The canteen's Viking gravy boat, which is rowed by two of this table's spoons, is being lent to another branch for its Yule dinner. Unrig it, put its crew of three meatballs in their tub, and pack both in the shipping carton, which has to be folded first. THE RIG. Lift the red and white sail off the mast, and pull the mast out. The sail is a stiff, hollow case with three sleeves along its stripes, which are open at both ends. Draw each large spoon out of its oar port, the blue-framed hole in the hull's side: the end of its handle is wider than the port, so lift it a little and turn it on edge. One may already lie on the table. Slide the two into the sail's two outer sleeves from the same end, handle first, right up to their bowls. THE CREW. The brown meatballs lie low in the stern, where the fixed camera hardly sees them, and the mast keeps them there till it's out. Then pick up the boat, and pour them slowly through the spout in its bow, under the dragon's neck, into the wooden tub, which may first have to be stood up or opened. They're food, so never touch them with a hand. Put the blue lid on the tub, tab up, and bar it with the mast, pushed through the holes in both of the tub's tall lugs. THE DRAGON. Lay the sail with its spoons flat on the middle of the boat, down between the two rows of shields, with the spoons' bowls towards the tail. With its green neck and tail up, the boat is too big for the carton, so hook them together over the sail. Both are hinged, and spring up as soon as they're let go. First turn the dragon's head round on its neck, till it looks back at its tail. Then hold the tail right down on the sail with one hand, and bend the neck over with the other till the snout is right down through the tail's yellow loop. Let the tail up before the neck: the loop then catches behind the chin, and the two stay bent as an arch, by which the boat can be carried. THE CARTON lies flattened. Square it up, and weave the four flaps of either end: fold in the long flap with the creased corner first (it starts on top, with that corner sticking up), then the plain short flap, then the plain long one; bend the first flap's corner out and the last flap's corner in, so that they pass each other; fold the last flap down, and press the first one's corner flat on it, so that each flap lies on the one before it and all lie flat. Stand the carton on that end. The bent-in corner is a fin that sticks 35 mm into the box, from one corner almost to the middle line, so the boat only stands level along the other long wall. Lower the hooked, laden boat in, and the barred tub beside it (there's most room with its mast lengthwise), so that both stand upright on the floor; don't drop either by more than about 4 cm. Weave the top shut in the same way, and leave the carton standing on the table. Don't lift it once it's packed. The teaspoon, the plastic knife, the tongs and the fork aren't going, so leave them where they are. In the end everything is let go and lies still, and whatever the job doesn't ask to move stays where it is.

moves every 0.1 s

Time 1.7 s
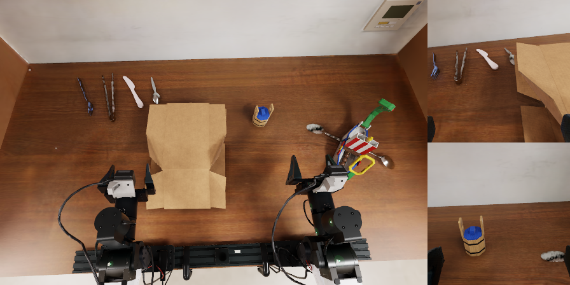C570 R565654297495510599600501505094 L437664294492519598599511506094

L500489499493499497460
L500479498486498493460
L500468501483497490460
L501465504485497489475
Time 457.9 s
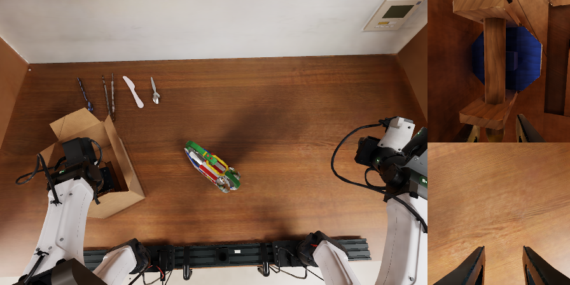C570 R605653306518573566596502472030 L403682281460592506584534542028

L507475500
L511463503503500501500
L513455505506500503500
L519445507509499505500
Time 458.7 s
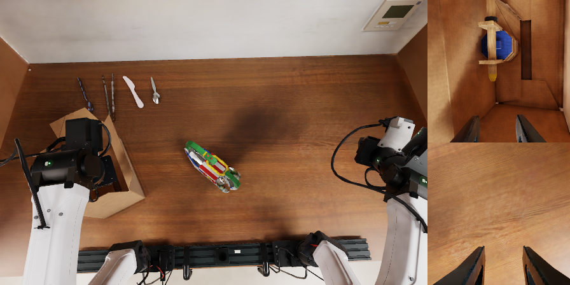C570 R605653306518573566596502472030 L417651283458590515585533541028

L530439517516493504500
L531458522516491499500
L530475526516489495500
L530486525514489492500
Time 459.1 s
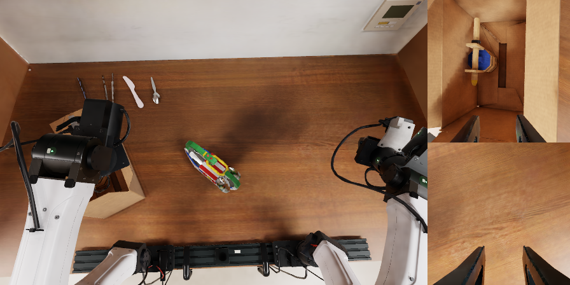C570 R605653306518573566596502472030 L428638290459588526584524549028

L532490524513490491500
L535494523513491490500
L537496524513491489500
L526497517509493492500
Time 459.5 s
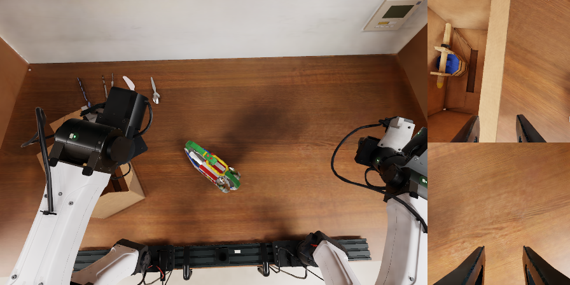C570 R605653306518573566596502472030 L439637298466588534582511556028

L528501511506493493500
L533506508505493494500
L541509509505493494500
L529506507505493496500
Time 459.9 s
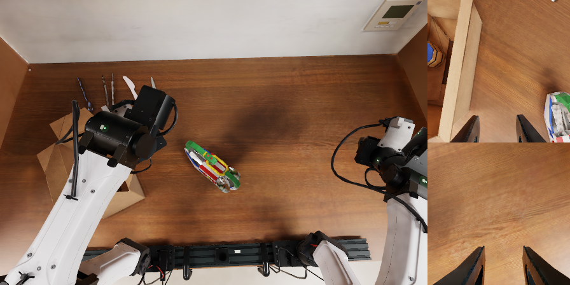C570 R605653306518573566596502472030 L450640300469589535580504560028

L528507504504492497500
L530509502503492498500
L537514501502492499500
L525511500502492500500
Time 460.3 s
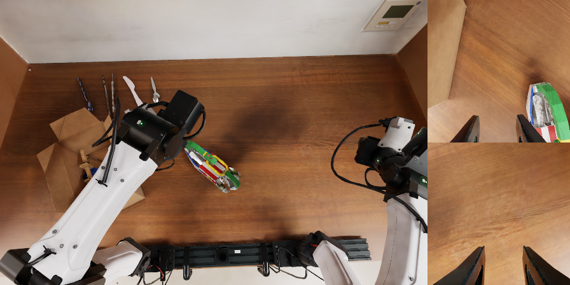C570 R605653306518573566596502472030 L462645301471590533577502563028

L525510500503492500500
L529510501503492500500
L536514500502492500500
L526511500502493500500
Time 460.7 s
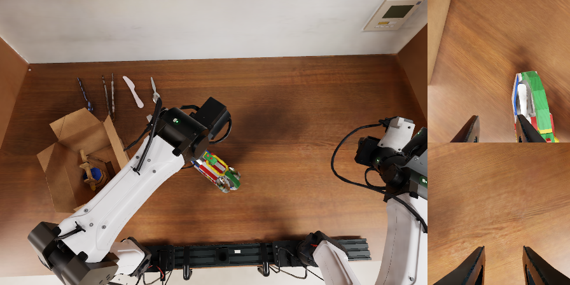C570 R605653306518573566596502472030 L472650301470590531574501568028

L525510499502493500500
L529510500502493500500
L535513499501494500500
L526512498501494500500
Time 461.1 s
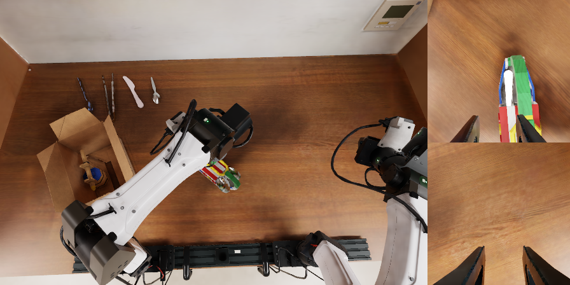C570 R605653306518573566596502472030 L482655301468590529570501571028

L522509498501494500500
L520507498501495499500
L521508498500496500500
L518508497500497500500
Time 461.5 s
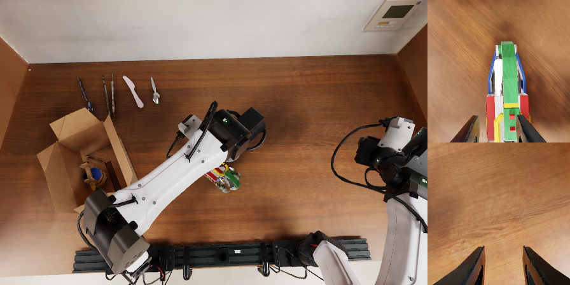C570 R605653306518573566596502472030 L488658301468590528567501575028

L515506497
L512504497
L511503498500498500500
L511503498
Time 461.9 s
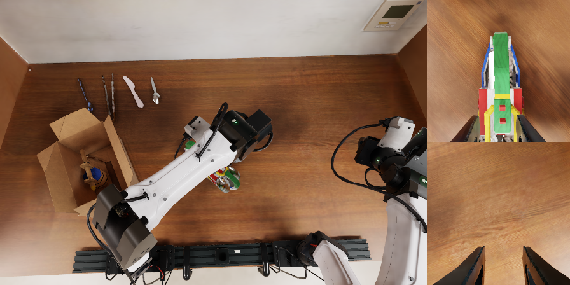C570 R605653306518573566596502472030 L492659301468591527565500576028

L510504497
L510504496
L508503496
L505501497
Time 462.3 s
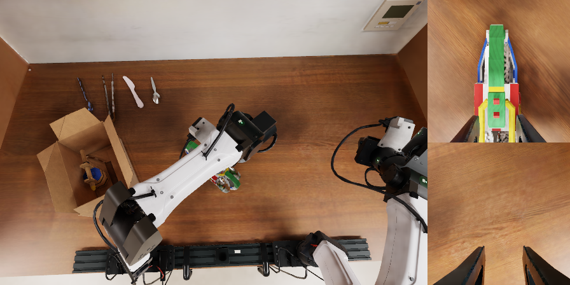C570 R605653306518573566596502472030 L494660301468591527564500577028

L503500497
L503500497
L502500497
L502500497
L502500497
L502500497
L502500497
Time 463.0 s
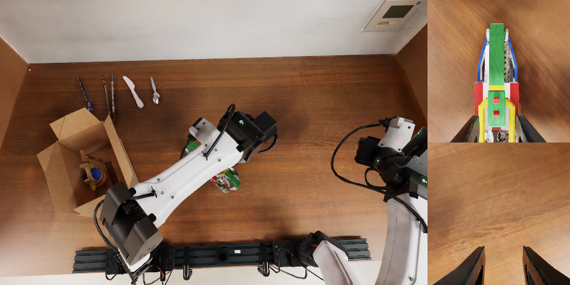C570 R605653306518573566596502472030 L494660301468591527564500577028

L502500498
hold
hold
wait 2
L499509500500500500507
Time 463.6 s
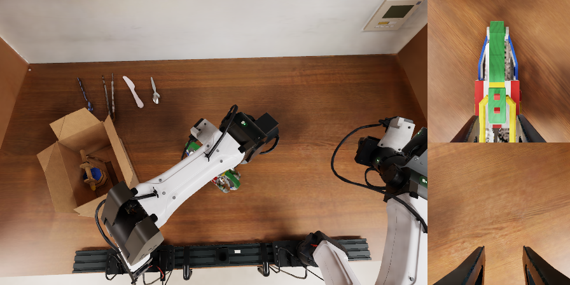C570 R605653306518573566596502472030 L495660300468591527564501576030

L499516500500500500507
L497521498
L495521497
L495515497
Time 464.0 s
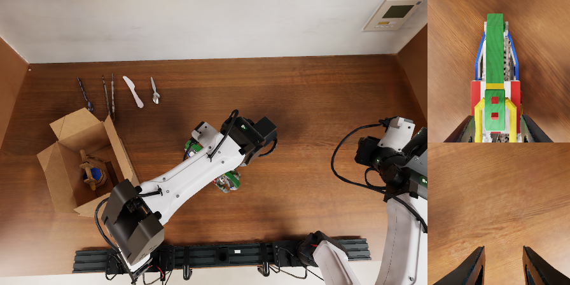C570 R605653306518573566596502472030 L495666300468591527564500576035

L495512498
L495511499
L495512499499501501500
L494513499
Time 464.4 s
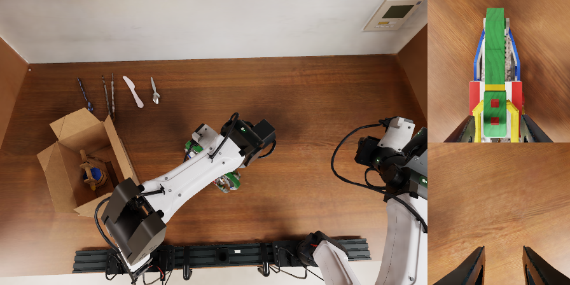C570 R605653306518573566596502472030 L495668300468591527564500576035

L494513499
L494511499
L494508498
L494506499
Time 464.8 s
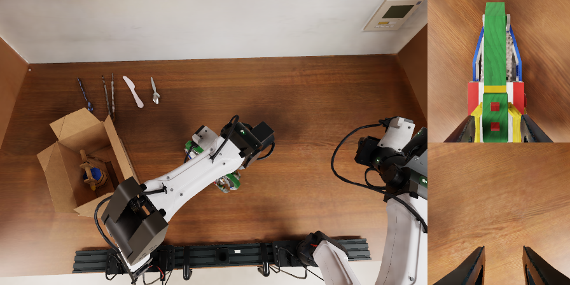C570 R605653306518573566596502472030 L495671300468591527565500576035

L495504499
L495504499
L495504499
L495504499
L495504499
L495504499
L496502500
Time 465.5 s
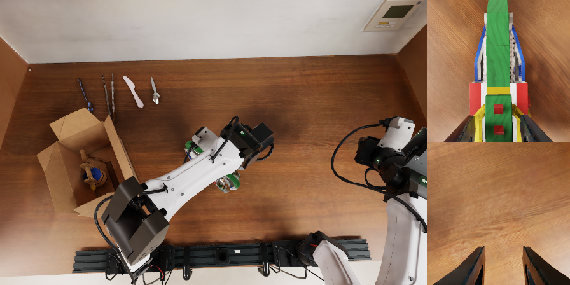C570 R605653306518573566596502472030 L494672300467591526565502576035

L497500500
L497499501
L497499501
L498498501
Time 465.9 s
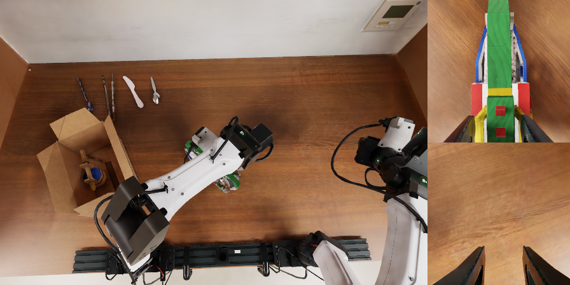C570 R605653306518573566596502472030 L494672299467591526566503575035

L498498501
L498498501
L498498501
L498498501
L498498501
L499498501
L499498501
L500498500
L500498500
L500497500501500500465
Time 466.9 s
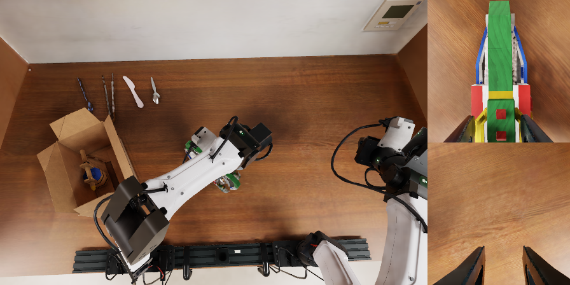C570 R605653306518573566596502472030 L494672300467591526566502575026

L500497500501500500465
L500498500501500500482
L500497500501500500482
L499497500501500500482
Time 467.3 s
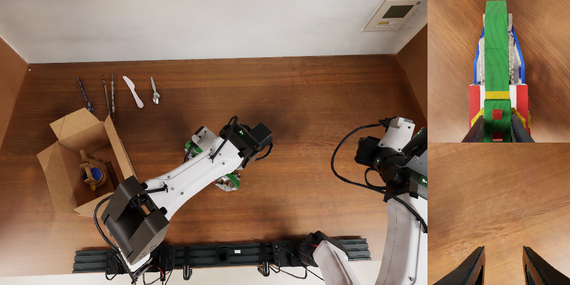C570 R605653306518573566596502472030 L494672300467591526566502576018

L500497500
L500497500
L500497500
L500497500
L500497500
L500497500
L500497500
L500497500
L500498500
L500498500
L499498500
L499498500
L499498500
L500486500
L500474500
L501459501503503500490
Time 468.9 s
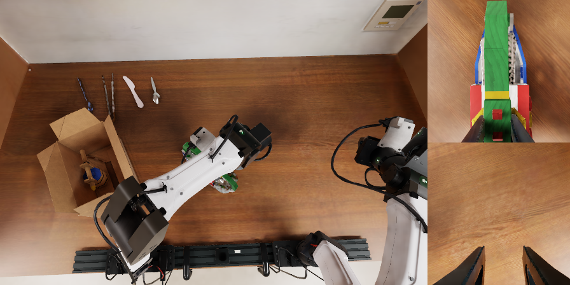C570 R605653306518573566596502472030 L492670298464590523565507575018

L508448506507507498490
L510441507511513499490
L510436505513520501490
L507433504514523503490
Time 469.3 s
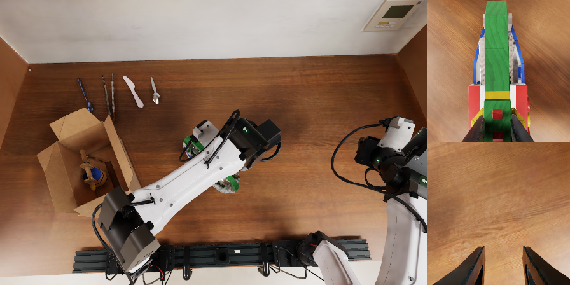C570 R605653306518573566596502472030 L494657297466589531574505567018

L504432505515525504490
L496430510515524505490
L490428513516523506490
L478430519515518506490
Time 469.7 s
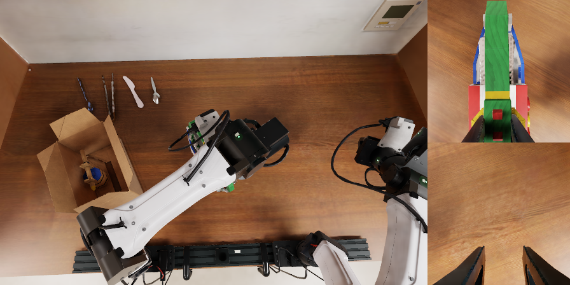C570 R605653306518573566596502472030 L494640298473585546588502548018

L469433523515514505490
L462438526513509505490
L455441529513506505490
L454443529513505505490
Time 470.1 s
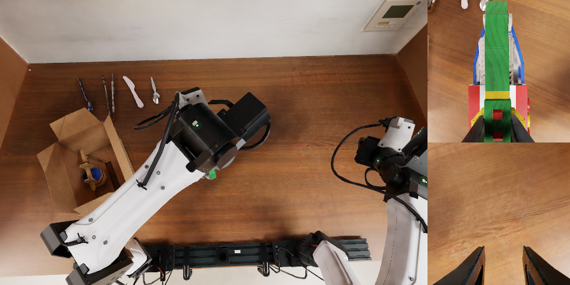C570 R605653306518573566596502472030 L483626305475581553591502541018

L454443527512505505490
L453444524512504504490
L451446521511504504490
L451454512509503503490
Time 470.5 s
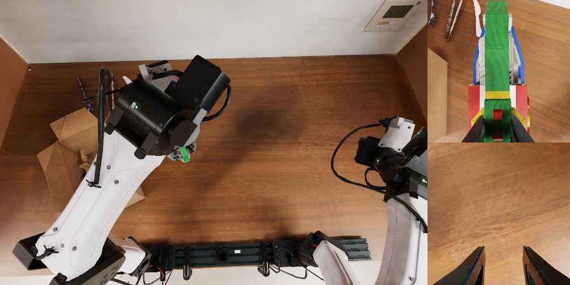C570 R605653306518573566596502472030 L468615312473577557592503540018

L454460505508503502490
L462466500507502501490
L463471496506502500490
L462476493505501499490
